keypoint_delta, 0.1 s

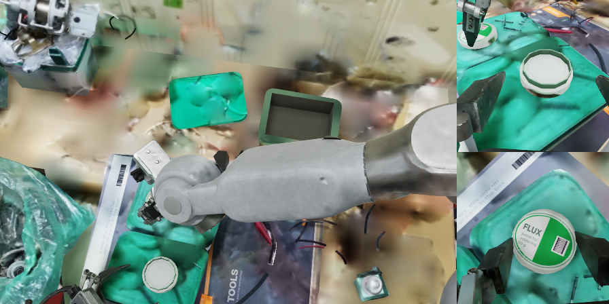R -130 928 328, -26 93 27, 71 -1 70, 63. L -152 896 160, 69 45 57, 63 0 -77, 84. Camera 1010, 0 91 42, 100 0 0

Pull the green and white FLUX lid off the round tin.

R499501500488500488512500512 L496466496499507497492506503
